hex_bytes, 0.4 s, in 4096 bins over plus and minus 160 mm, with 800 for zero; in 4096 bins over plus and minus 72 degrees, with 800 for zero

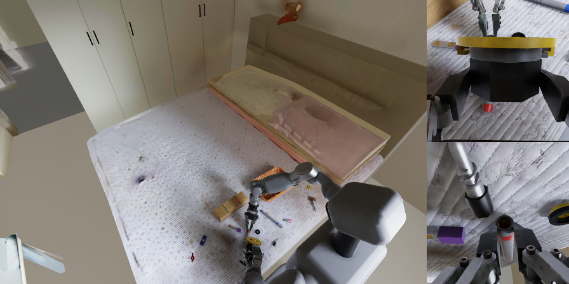R 234 1481 596, -16 78 -61, 97 1 -25, 17. L 232 1377 458, 14 62 77, 97 7 -24, 64. Camera 1495, 0 73 69, 100 0 0

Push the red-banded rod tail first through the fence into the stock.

705847657800800800FFF8307F67F98028048037ED
